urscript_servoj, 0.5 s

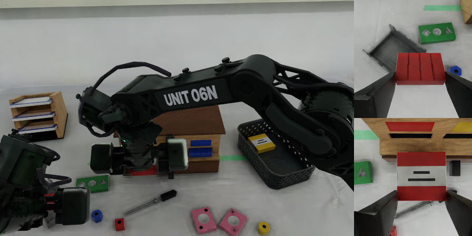R joints 56 140 112 -52 17 55, 313 81 84, 33 0 -94, 1 -100 1, 55. L joints -28 65 11 -1 -17 -22, 231 255 89, 62 -1 -78, -1 -100 0, 55. Camera -105 30 561, 78 -4 -62, -5 -100 0
servoj([0.9836, 2.4512, 1.9620, -0.9060, 0.2903, 0.9642]) # right
rq_move(86) # right
servoj([-0.4919, 1.1307, 0.1955, -0.0240, -0.3024, -0.3821]) # left
rq_move(87) # left

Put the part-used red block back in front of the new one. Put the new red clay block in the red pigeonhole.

servoj([0.9790, 2.5373, 2.0817, -0.9387, 0.2904, 0.9633]) # right
rq_move(121) # right
rq_move(122) # left
